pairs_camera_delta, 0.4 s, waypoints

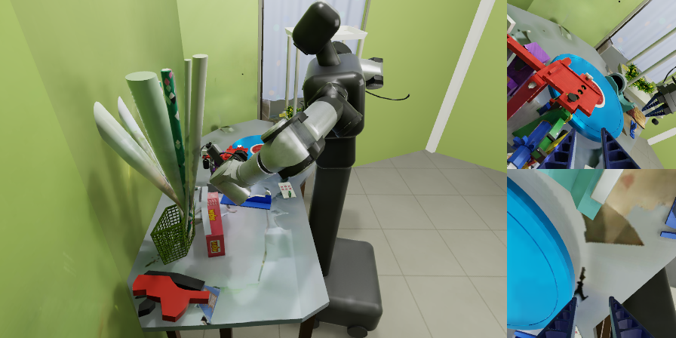R 266 -181 1598, -23 90 37, 97 21 9, 29. L -70 -47 1185, -2 -38 92, 69 -67 -26, 23. Camera 886, 0 -82 -57

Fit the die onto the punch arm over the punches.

R: position x=+92 y=+13 z=+85 rotation rx=+16.4 ry=+15.8 rz=-6.8 grip=+1 | L: position x=+0 y=+0 z=+0 rotation rx=-0.1 ry=+0.0 rz=+0.1 grip=+1
